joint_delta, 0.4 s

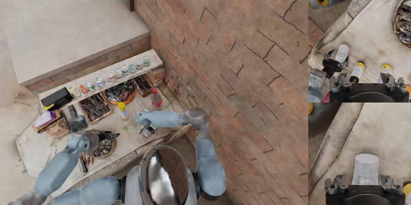R joints 11 83 -75 77 -13 -23 -72, 400 41 38, 0 -11 -99, 61 79 -9, 77. L joints -35 16 82 -129 84 -42 -1, 333 270 255, 39 -44 -81, 33 89 -33, 72. Camera 15 27 1350, 44 -3 -90, -5 -100 1

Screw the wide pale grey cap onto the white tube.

R561456525591520476449501 L500500500500500500500502
